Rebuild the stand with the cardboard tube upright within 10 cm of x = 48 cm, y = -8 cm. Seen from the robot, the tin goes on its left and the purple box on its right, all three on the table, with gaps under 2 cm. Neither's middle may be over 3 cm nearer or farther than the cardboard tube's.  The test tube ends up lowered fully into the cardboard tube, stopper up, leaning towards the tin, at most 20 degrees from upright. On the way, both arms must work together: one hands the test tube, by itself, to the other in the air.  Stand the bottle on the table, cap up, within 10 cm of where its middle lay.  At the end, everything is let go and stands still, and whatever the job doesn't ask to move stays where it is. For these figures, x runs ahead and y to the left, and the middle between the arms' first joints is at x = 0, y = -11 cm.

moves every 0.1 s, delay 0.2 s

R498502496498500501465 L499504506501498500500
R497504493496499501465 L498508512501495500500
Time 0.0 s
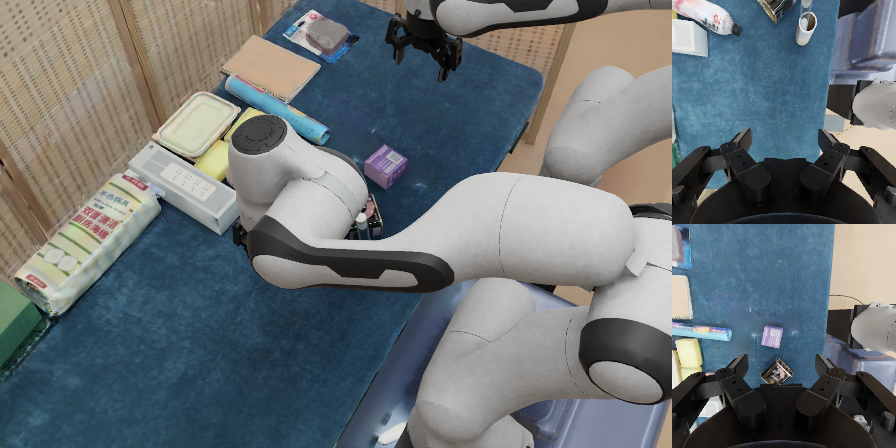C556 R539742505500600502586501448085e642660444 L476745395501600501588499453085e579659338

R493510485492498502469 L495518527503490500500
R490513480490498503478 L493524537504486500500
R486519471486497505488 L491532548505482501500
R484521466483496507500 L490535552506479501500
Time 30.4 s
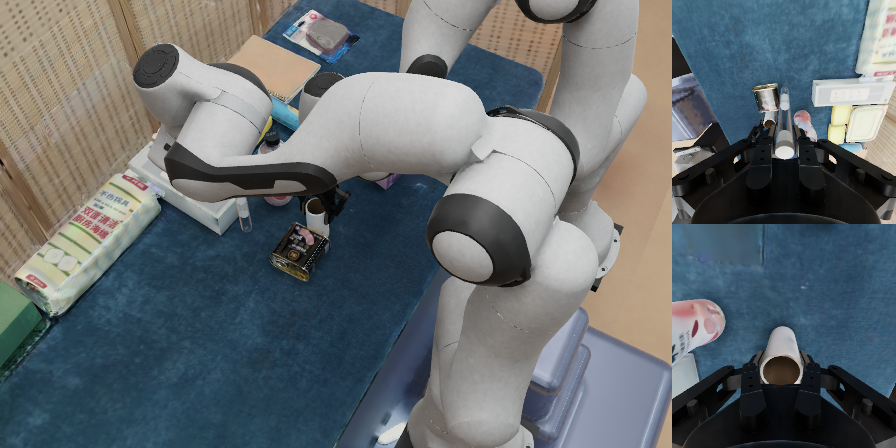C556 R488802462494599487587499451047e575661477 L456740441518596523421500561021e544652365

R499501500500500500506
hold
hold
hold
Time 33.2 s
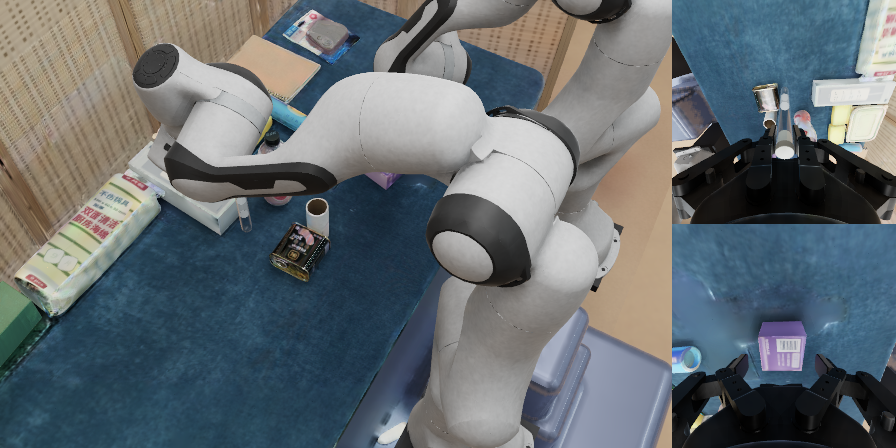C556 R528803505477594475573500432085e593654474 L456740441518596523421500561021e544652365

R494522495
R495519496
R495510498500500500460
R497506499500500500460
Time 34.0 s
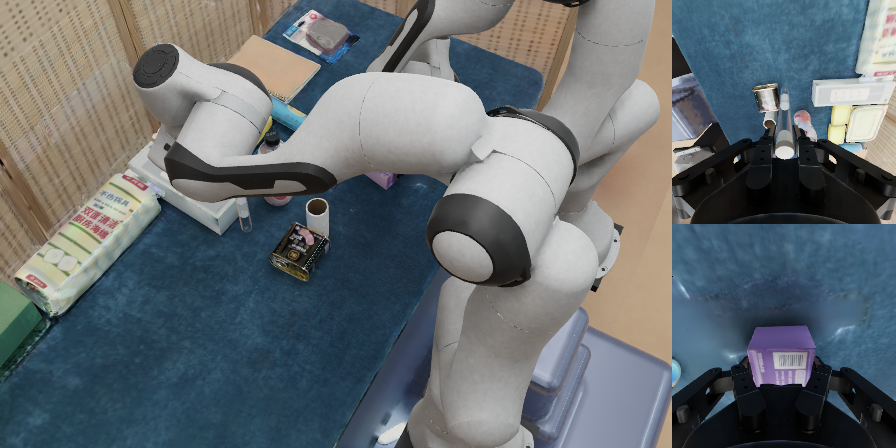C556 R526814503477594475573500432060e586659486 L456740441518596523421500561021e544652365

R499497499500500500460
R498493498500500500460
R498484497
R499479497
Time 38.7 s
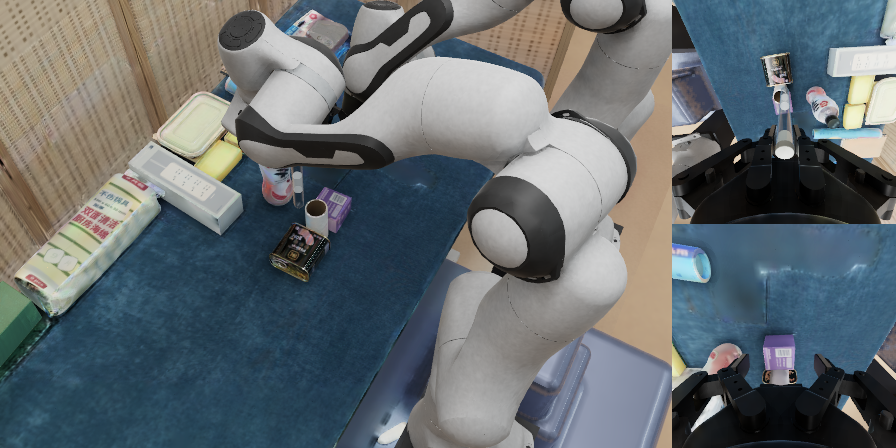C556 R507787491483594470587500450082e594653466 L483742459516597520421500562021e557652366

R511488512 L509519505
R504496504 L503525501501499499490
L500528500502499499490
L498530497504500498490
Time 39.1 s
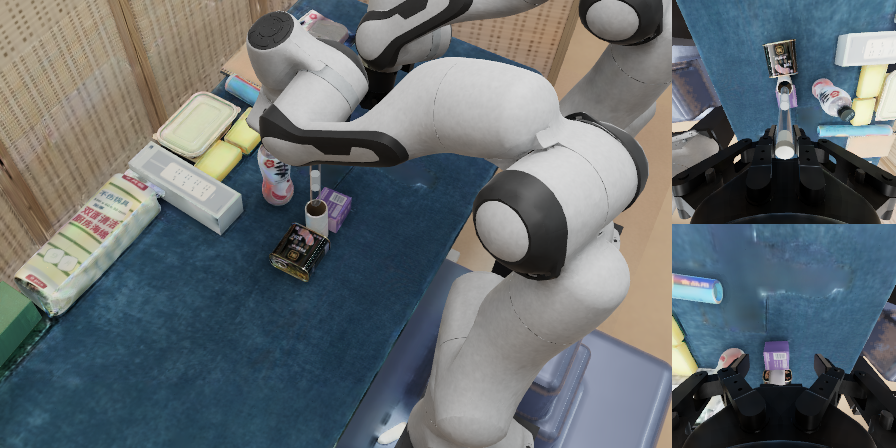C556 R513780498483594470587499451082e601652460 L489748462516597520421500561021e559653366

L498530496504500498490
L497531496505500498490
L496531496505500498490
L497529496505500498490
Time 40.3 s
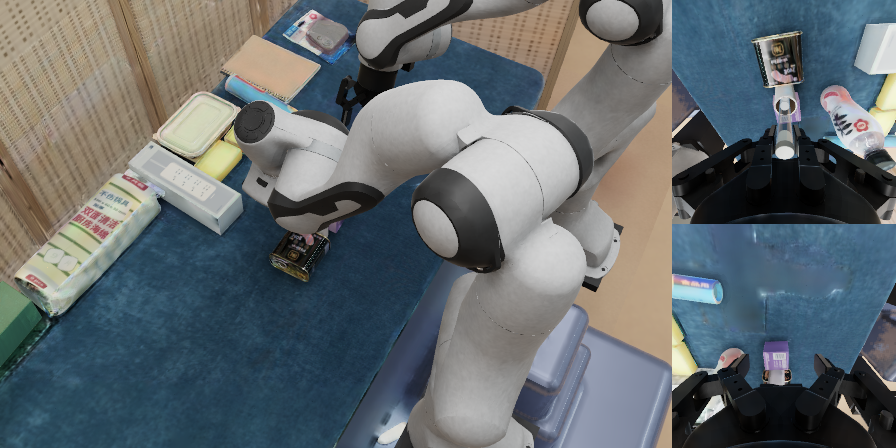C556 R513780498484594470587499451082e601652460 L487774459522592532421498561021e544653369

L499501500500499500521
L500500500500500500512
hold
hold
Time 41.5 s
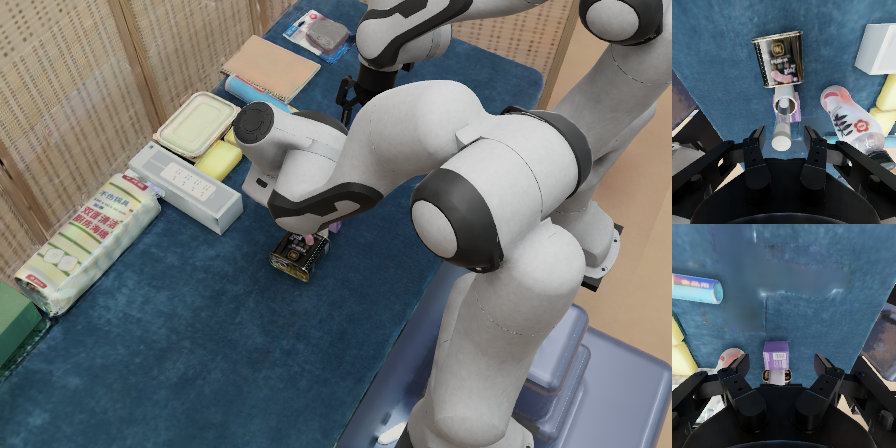C556 R513780498484594469587499451082e601652460 L487774459523592532421498561050e544653369

L490464487
L487458485
L485458484
L487462486
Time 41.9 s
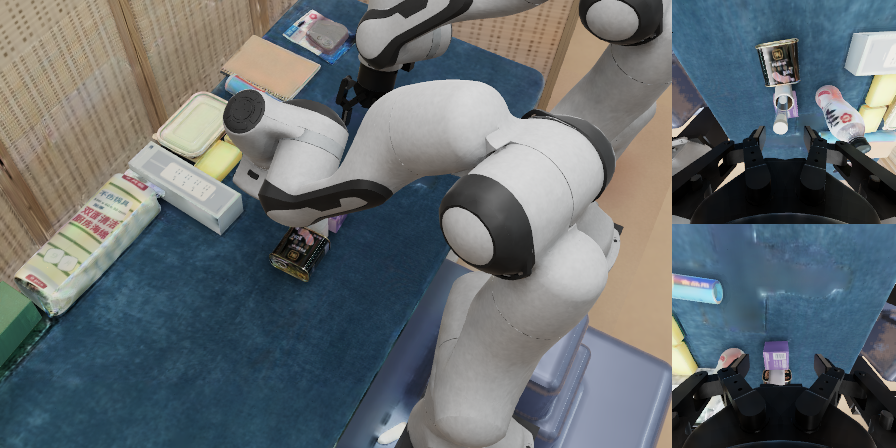C556 R513780498484594469587499451082e601652460 L484762455522592532421498561050e551652366

L491475490
L494483494
L498494497
L499498498
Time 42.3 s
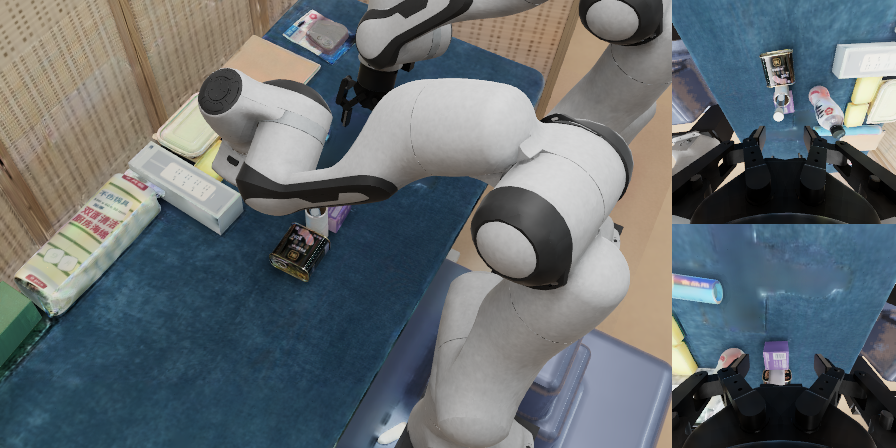C556 R513780498484594469587499451082e601652460 L479749450523592532421498561050e557652364

hold
hold
hold
hold
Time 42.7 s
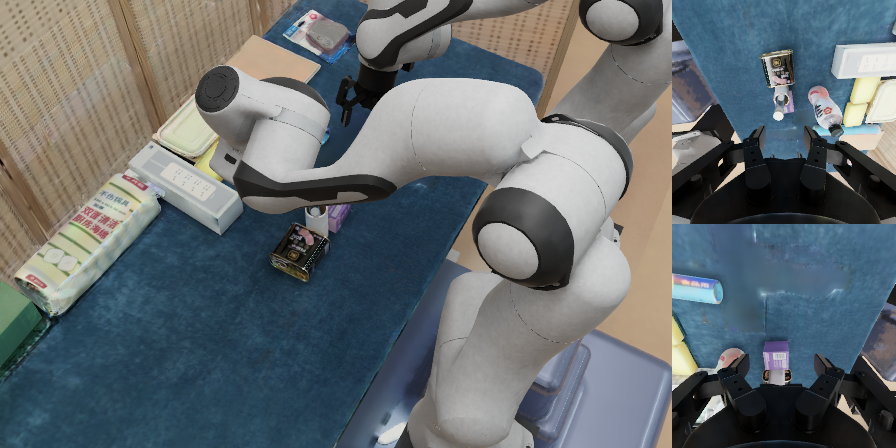C556 R513780498484594469587499451082e601652460 L478748450523592532421498561050e557652364

hold
hold
hold
hold
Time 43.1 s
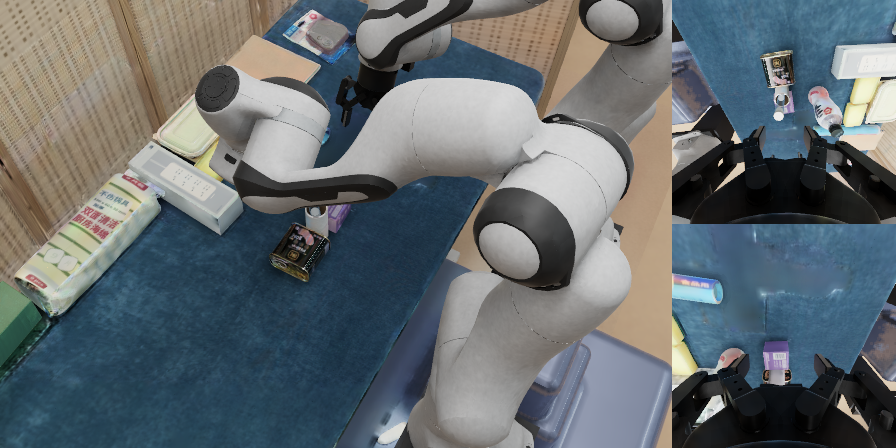C556 R513780498484594469587499451082e601652460 L478748450523592532421498561050e557652364

hold
hold
hold
hold
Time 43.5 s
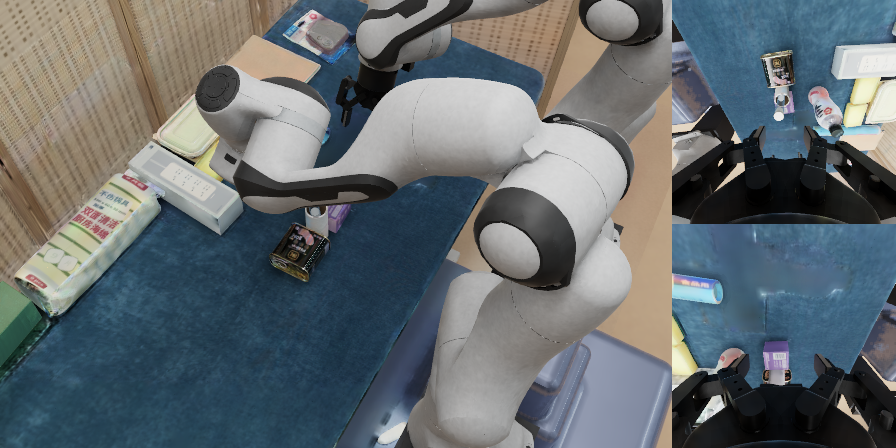C556 R513780498484594469587499451082e601652460 L478748450523592532421498561050e557652364

hold
hold
hold
hold
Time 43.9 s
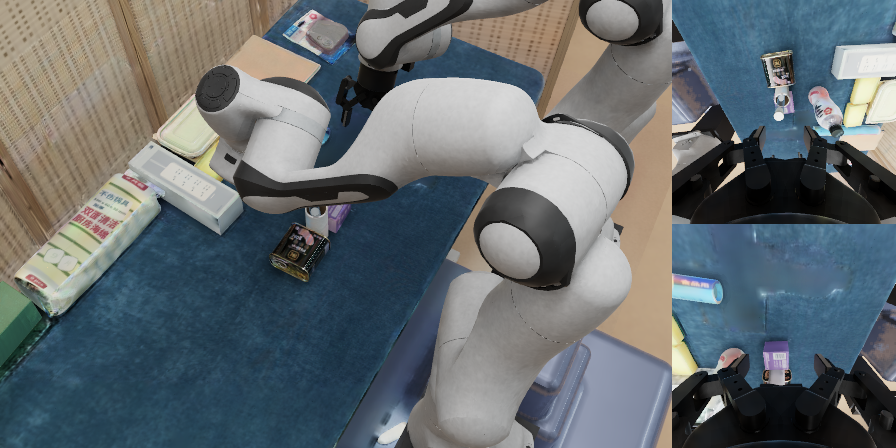C556 R513780498484594469587499451082e601652460 L478748450523592532421498561050e557652364

done
